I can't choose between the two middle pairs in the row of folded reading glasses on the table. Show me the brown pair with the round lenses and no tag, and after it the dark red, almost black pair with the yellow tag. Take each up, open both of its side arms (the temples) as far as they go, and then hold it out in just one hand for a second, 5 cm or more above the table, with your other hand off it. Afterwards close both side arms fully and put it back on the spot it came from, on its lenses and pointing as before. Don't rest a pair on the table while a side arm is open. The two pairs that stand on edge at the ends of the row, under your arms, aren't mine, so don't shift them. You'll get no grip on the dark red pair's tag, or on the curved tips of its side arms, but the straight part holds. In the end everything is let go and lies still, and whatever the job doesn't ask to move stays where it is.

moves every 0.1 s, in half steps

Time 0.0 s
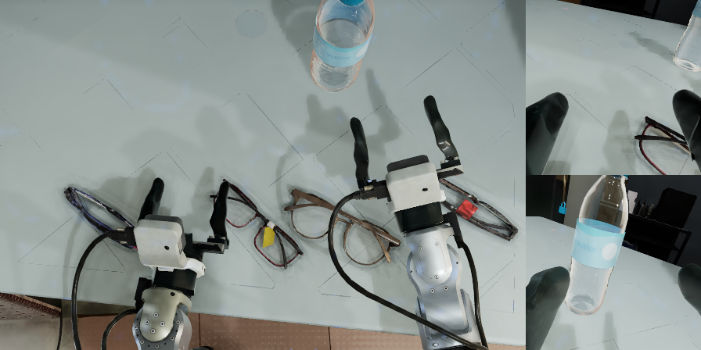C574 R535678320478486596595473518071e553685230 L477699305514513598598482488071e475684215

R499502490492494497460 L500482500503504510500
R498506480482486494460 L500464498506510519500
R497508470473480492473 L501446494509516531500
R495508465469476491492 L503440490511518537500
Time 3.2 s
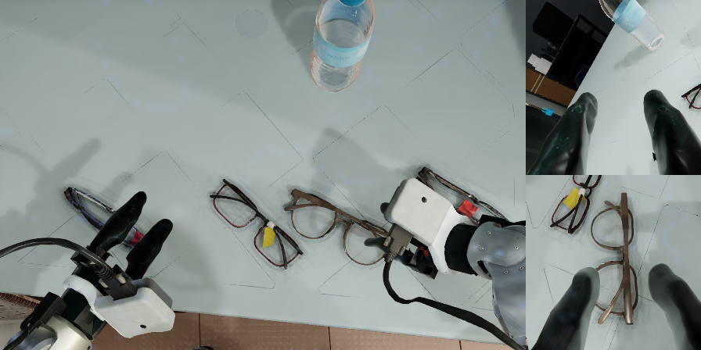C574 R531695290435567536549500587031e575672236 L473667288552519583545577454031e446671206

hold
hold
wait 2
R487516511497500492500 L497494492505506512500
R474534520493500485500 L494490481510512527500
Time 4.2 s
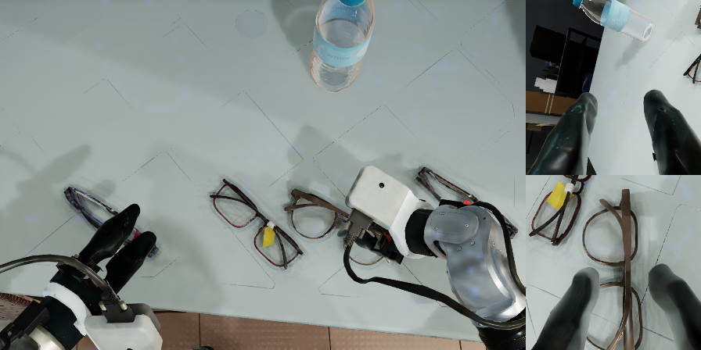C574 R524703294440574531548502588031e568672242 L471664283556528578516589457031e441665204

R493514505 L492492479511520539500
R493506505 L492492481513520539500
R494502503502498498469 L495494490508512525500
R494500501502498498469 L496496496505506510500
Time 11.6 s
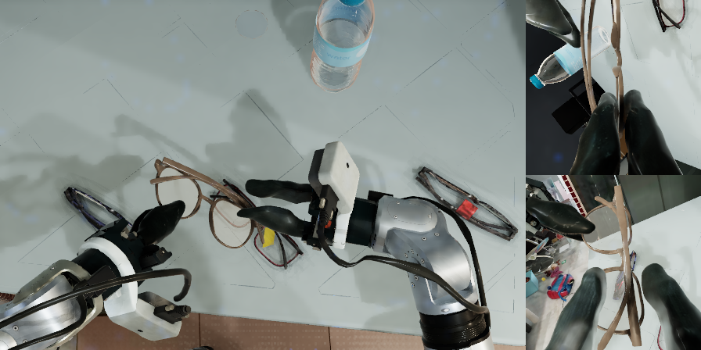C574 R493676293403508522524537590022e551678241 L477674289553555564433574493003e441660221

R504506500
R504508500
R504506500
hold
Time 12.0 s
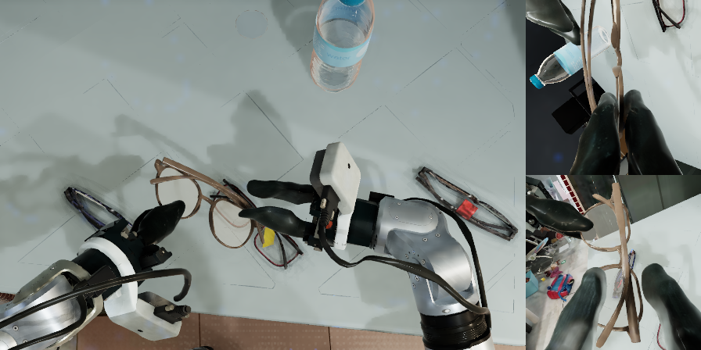C574 R494676293403509523525538589022e551678241 L477674289553555564433574493003e441660221

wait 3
R492502501504502500500
R486506505506504501500
R486504505506502499500
R490504501
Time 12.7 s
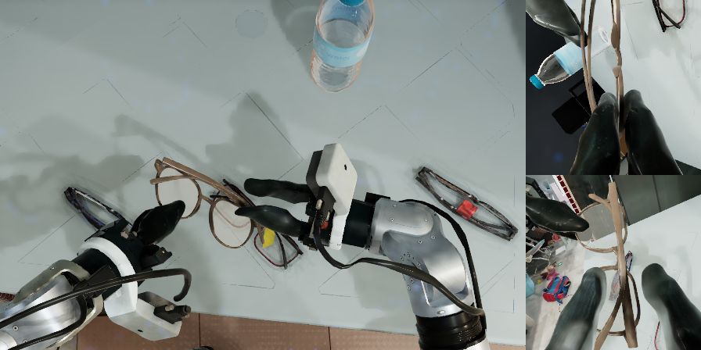C574 R493677293404508525526537589022e551679241 L477674289553555564433574493003e441660221

R494502499502500498478
R496500500502500500478
R496500500502500500490
hold
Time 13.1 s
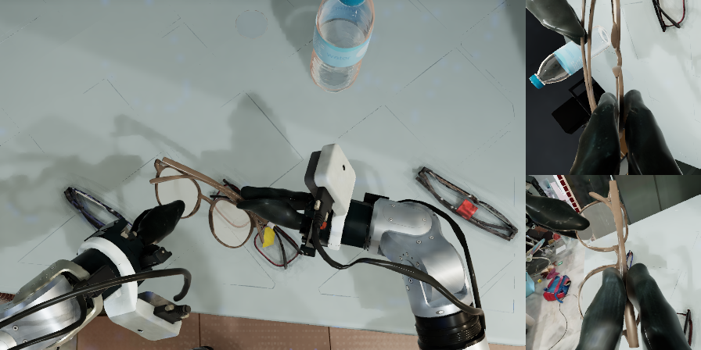C574 R492677293403508525526536589002e551679241 L477674289553555565433574493003e441660221

hold
hold
R498488504503498492499 L496494504505500508498
R495476508503494484499 L490490505509500517498
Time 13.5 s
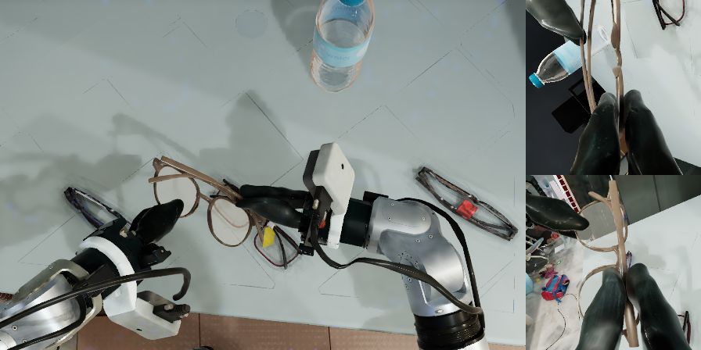C574 R492676294404510525527534590002e550677242 L477674290552555566431572493003e441659221

R493460511504492474499 L481484508513500531498
R493452511505490470499 L477482510517500540498
R493448511505492466499 L475482512518500544498
R493450507505492466499 L475484510518500544498
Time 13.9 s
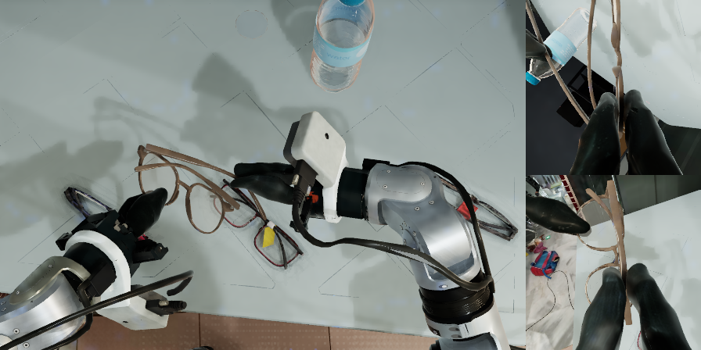C574 R491667297406527521528524593002e550668251 L472670292539558572417556499003e440656222

R493452505505494466499 L475486510518500544498
R493454505503496466499 L475486510518500546498
R494456503503498466499 L475486512518500546498
R492456501503500466499 L477488512516500546498
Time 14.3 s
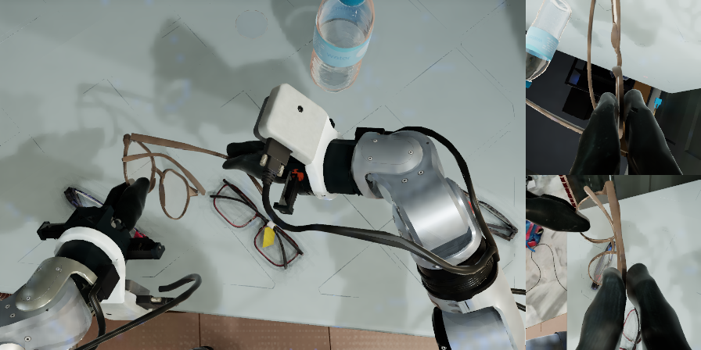C574 R489658299414545522531513594002e548654258 L467667294523558578405532504003e439653223

R492460499503502466499 L477488510516500546498
R492462499503502466499 L477488512518498546498
R490462497503504466499 L475490512518498546498
R488462497503506468499 L475490512518498546498
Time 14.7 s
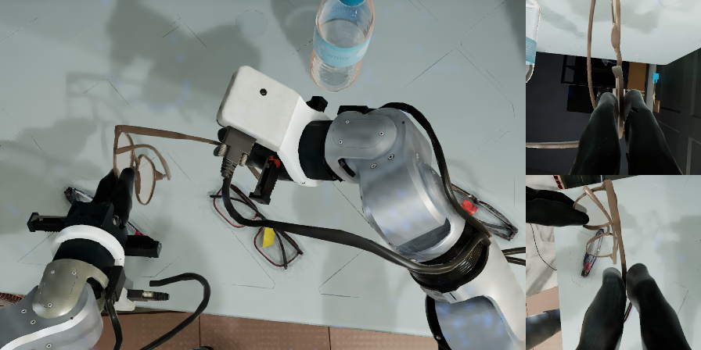C574 R488651299426562527534500594002e544641260 L463664296508553584400506506003e439651223

R492476497500506478499 L481494508513500535498
R496488496497504488499 L488496505508500523498
R498496496496500496516 L492502503503500512498
R497492494498500500516 L494502501501498508498
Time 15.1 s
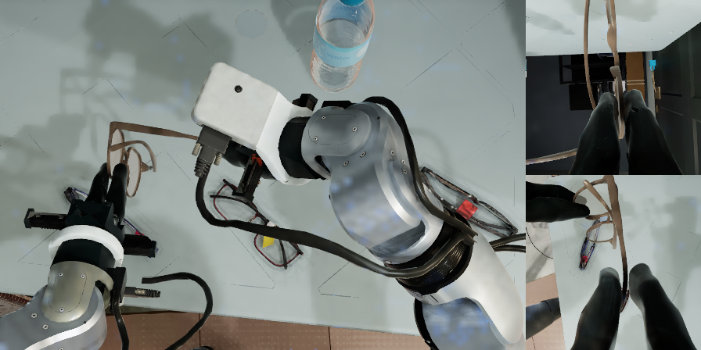C574 R487649299432568527535498594010e541635260 L462664297503551586400495507003e439651223

R498492496500500502511 L496502502
R502492500 L496498502
R504492502
R504494504
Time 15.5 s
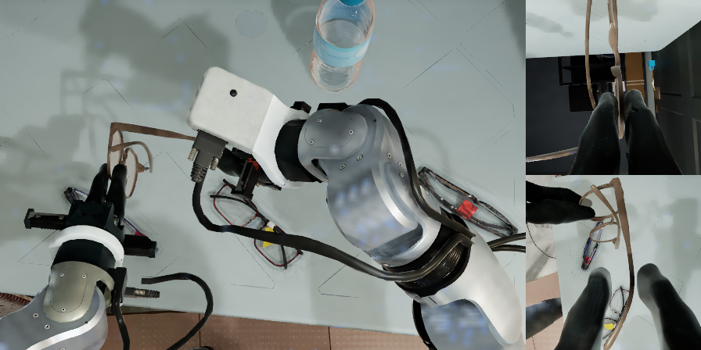C574 R486649298431567527534498594016e541635260 L462664297502551586400493506003e439651223

R504494502
R516480505501494506500 L512504495501506492498
R529466509505486512500 L523508488499512484498
R537470509508480519500 L538512479499518470498
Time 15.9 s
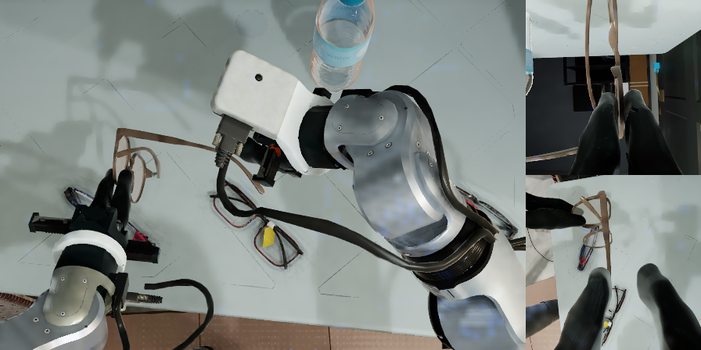C574 R491645301428564527533498594016e544635260 L464666296508551586401498510003e438652222

R536484507508478523500 L546508478499520462498
R530512499508480527500 L552506481498520456498
R527530494508482527500 L552502483496520453498
R523548486508486525500 L543500488492514453498
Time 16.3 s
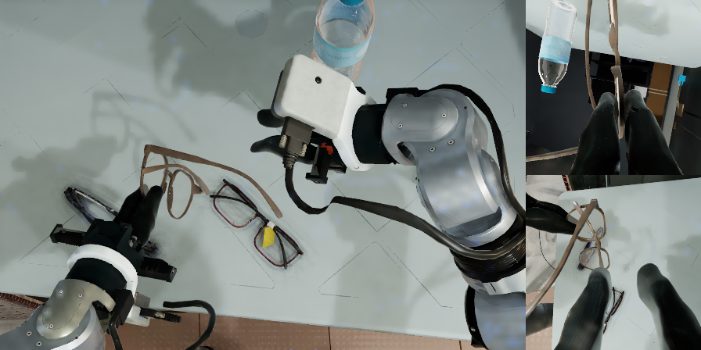C574 R498651301418553521525500597016e553644260 L472668292529548583405522521003e439656218

R524550484508490523500 L537502491490510451498
R511528487507494517500 L522500496493506465498
R509524487505496510500 L520500500491502467498
R507532487503496508500 L518498502489500465498
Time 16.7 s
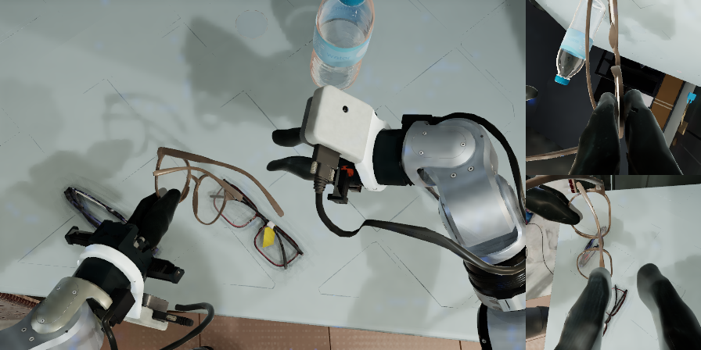C574 R501659299414546520523500597016e559654257 L477668292541545579412542522003e440658218

R509536485499496506500 L518498502491500467498
R501528488500494502500 L512498503491500471498
R497524492498494498500 L512496505489500471498
R495528492494494495500 L512496505489498471498
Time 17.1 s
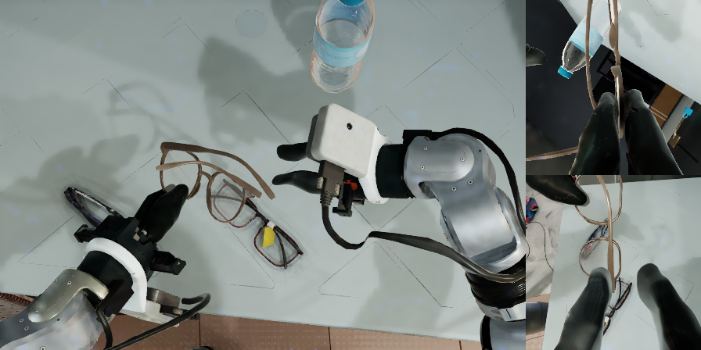C574 R502664298413546518521501598016e560658255 L478668293547542578419555519003e441660219

R495530493494496495500 L512496503490498475498
R495520493 L508498501493500483498
R492516495496496498500 L506498501493500487498
R490514497496498496500 L506498501495500488498
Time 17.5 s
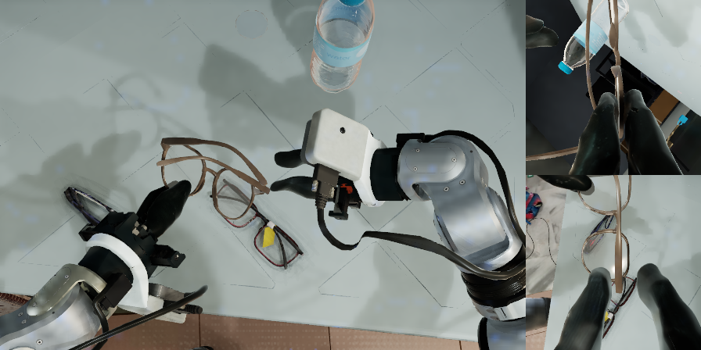C574 R501668297414549516520504598016e560659255 L479667293550541577424563515003e442661220

R488516497495496493500 L508498501493500485498
R488514499495496493500 L506498503493498485498
R488516499495496493500 L506498503493498485498
R490512497496496496500 L506498501495500488498
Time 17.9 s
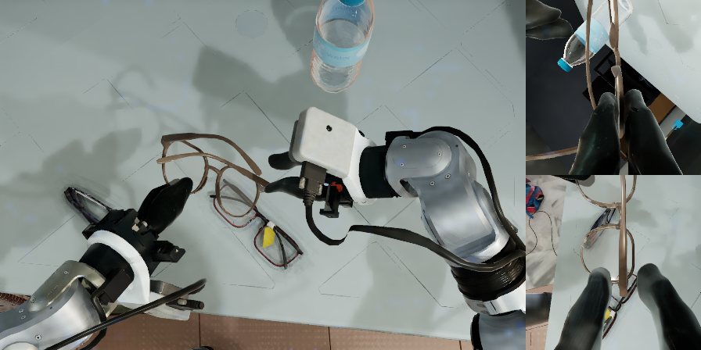C574 R500670297416552513519506598016e558658256 L480667294551540576427568513003e442661221

R494504497 L506498499497502492498
R496500498 L506498499
R496498498 L506498497
R496498496 L506498497
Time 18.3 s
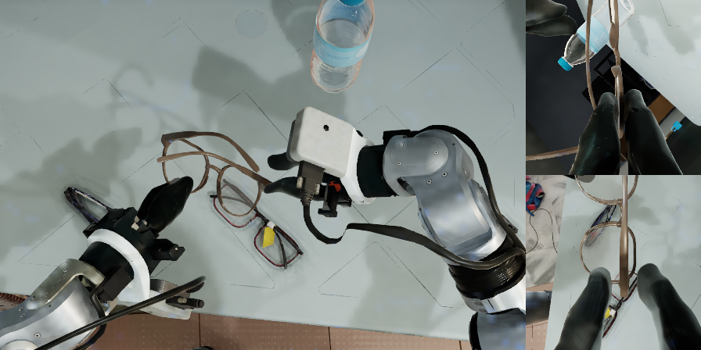C574 R500671297416553513519506598016e558658256 L480667294552540576429569512003e442661221

R494498495 L504498496
R496498498
hold
hold
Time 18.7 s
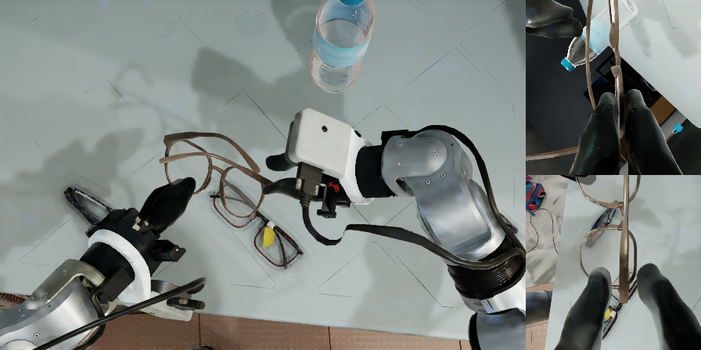C574 R499671297416553512518506598016e557658256 L481667294553539575430570513003e442661221

hold
hold
R490506501502500498500
R480514502
R480514504
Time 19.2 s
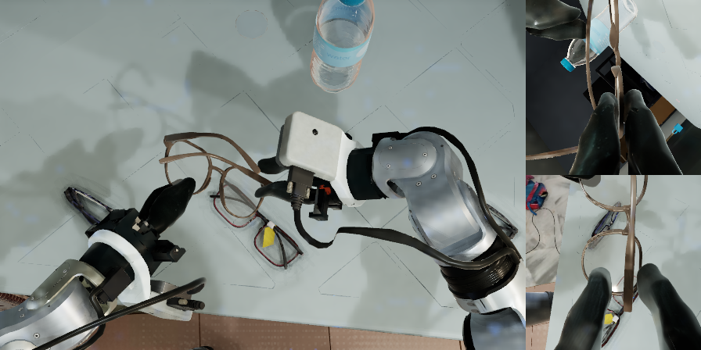C574 R497672297416553511516506598016e556658256 L481667294553539575430570512003e442661221

R485512507
R493506505
R496504504
R500502502502502498484
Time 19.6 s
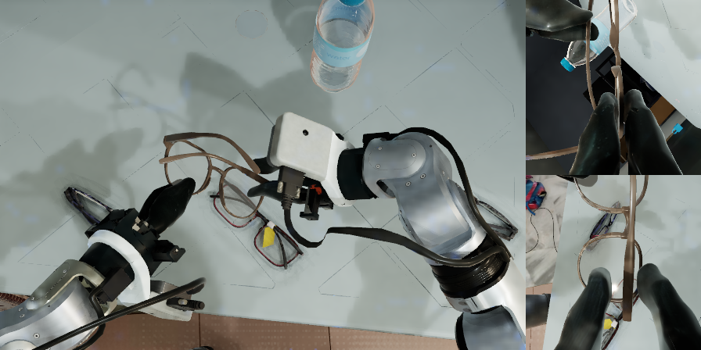C574 R495673297416553512517505598011e555659256 L481667294553539575430570512003e442661221

R500500502502502498484
R500500498500500500495
hold
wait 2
R502496496501498506496 L498502500497498492498
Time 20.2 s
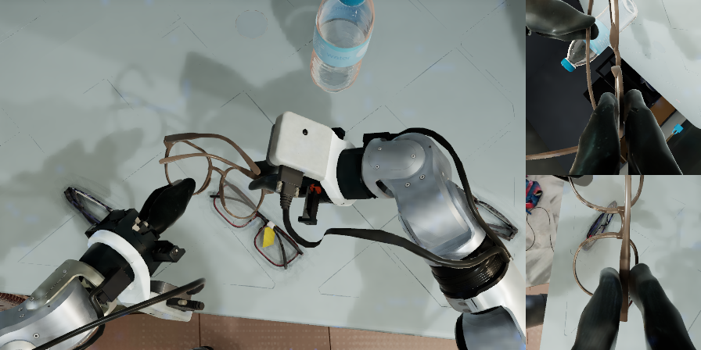C574 R495673298417554513518504598005e555659256 L481667294553539575430571512003e442661221

R507492493501496512496 L496506500491498483498
R511484491502492520496 L494508497486496473498
R513478489502490526496 L492508495483496464498
R513476489501490530496 L493510493481496460498
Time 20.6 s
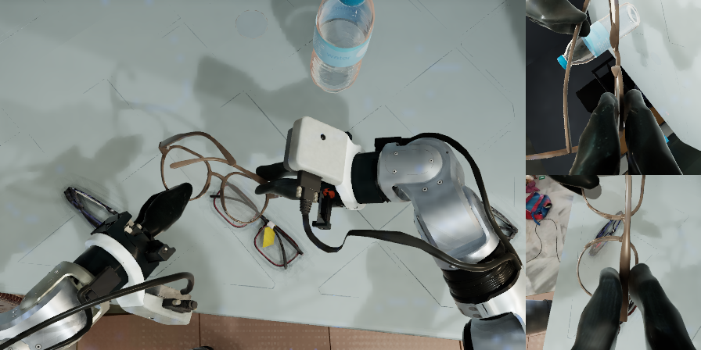C574 R497672296411544510514506599005e557662254 L480669293558537573442582504003e442663219

R513474489501492530496 L493508493481496460498
R513474489501492530496 L495508493483496460498
R513472489501494532496 L497506494484498458498
R511472491499494532496 L497506494484498458498
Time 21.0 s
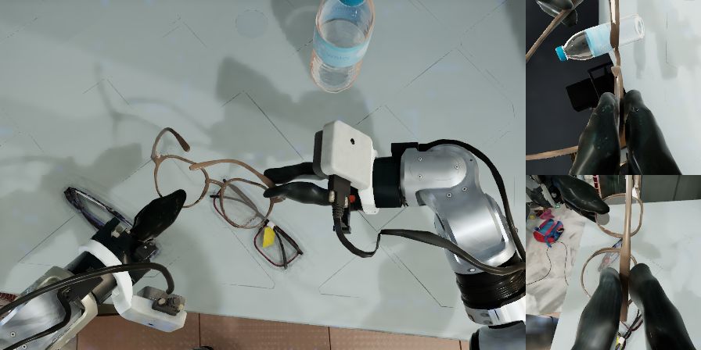C574 R499668294404528507509507599005e559665252 L479671292564531571463592493003e443665218

R509472491497494532496 L497506492482498458498
R507476491497494532496 L497508492482496458498
R507476491497496532496 L499510490482498458498
R507478493497498532496 L501510490482498458498
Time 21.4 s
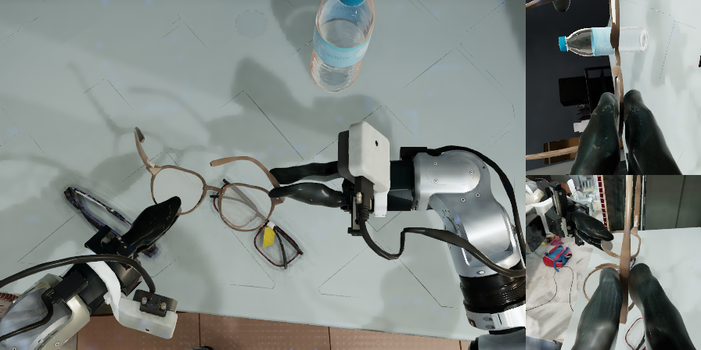C574 R500664293401510505506510599005e559668249 L478674290568524569486597481003e444667216

R505478492495498532496 L501508490482498458498
R503478494495498532496 L503508490482498458498
R503478494495500532496 L503508490482498458498
R501484494496500526496 L505506492487498469498
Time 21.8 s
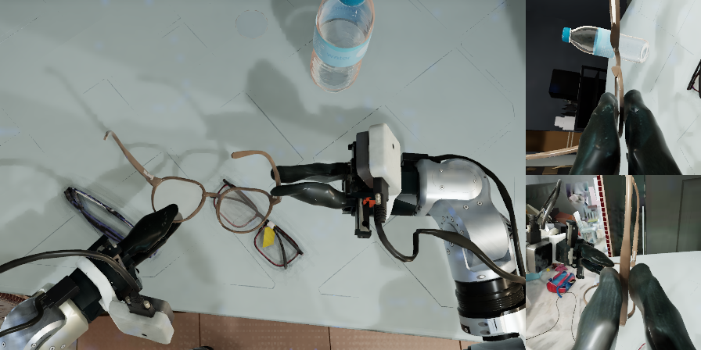C574 R501661293400493506505513599005e558671248 L477676288571515569508595470003e445669215

R499490494496500518496 L504502496492498479498
R498492496499498510514 L504498498497500488498
R498494498499498506512 L504498498499500492498
R500498498500498502509
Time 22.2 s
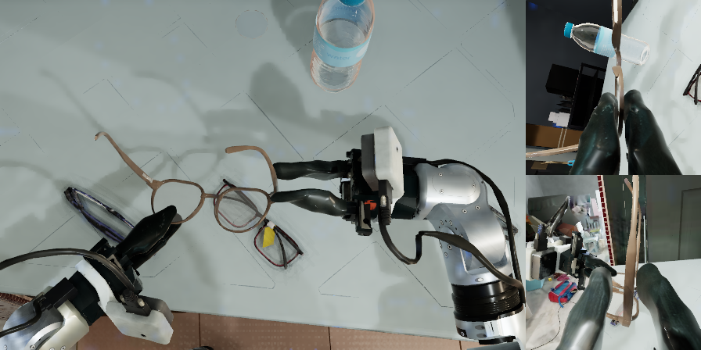C574 R501660292401488505504513599015e557672247 L477676288571513570515593467003e446669215

L504498498
L506496499
L506496499
R516502497 L504498498
